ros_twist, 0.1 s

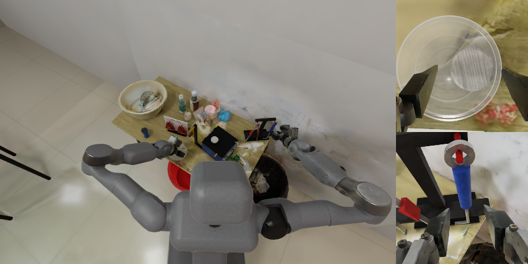R 558 -422 185, 72 8 -69, 11 -99 -1, 41. L 477 200 34, 36 -22 -91, -52 -85 0, 72. Camera -101 48 1292, 51 2 -86, 2 -100 -1

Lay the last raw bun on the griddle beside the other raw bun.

right_twist: {linear: {x: 0.000, y: 0.000, z: 0.000}, angular: {x: 0.00, y: 0.00, z: 0.00}}
right_gripper: {position: 0.042}
left_twist: {linear: {x: 0.010, y: -0.003, z: -0.027}, angular: {x: 0.00, y: 0.00, z: 0.00}}
left_gripper: {position: 0.072}
